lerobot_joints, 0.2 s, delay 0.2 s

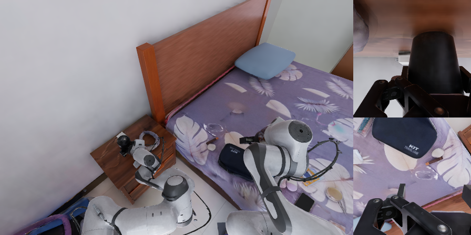R joints -4 -63 -7 -161 -2 126 -8, 346 -361 401, 47 1 -88, 3 100 2, 89. L joints -82 87 54 -122 -121 183 11, 572 373 48, 62 62 -48, -71 70 0, 76. Camera -106 -4 1115, 66 0 -75, -2 -100 -2
{"right_j1.pos": -4.1, "right_j2.pos": -63.1, "right_j3.pos": -6.6, "right_j4.pos": -160.9, "right_j5.pos": -1.8, "right_j6.pos": 125.6, "right_j7.pos": -7.5, "right_grip.pos": 100, "left_j1.pos": -82.0, "left_j2.pos": 87.1, "left_j3.pos": 54.4, "left_j4.pos": -122.3, "left_j5.pos": -121.2, "left_j6.pos": 182.7, "left_j7.pos": 11.3, "left_grip.pos": 86}

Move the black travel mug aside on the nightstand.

{"right_j1.pos": -4.1, "right_j2.pos": -63.1, "right_j3.pos": -6.6, "right_j4.pos": -160.9, "right_j5.pos": -1.8, "right_j6.pos": 125.6, "right_j7.pos": -7.5, "right_grip.pos": 100, "left_j1.pos": -81.3, "left_j2.pos": 89.2, "left_j3.pos": 54.6, "left_j4.pos": -120.4, "left_j5.pos": -121.3, "left_j6.pos": 183.7, "left_j7.pos": 11.0, "left_grip.pos": 41}
